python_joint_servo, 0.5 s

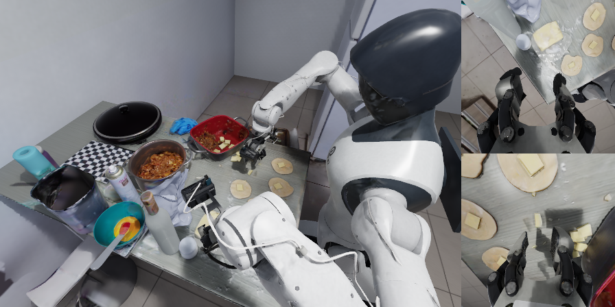R joints 40 -61 -36 -101 17 -15 50, 412 -52 318, 8 32 -94, 97 -23 0, 40. L joints 68 6 -105 -105 -22 -14 -86, 383 384 528, 42 -27 -87, -55 -84 -1, 51. Camera 265 591 1045, 25 -65 -71, -93 -36 0
right.servo_j([0.692, -1.069, -0.626, -1.766, 0.296, -0.268, 0.866])
right.gripper.move(0.040)
left.servo_j([1.191, 0.100, -1.837, -1.833, -0.381, -0.237, -1.506])
left.gripper.move(0.051)

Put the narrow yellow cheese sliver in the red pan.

right.servo_j([0.675, -1.071, -0.630, -1.761, 0.288, -0.281, 0.856])
right.gripper.move(0.041)
left.gripper.move(0.050)
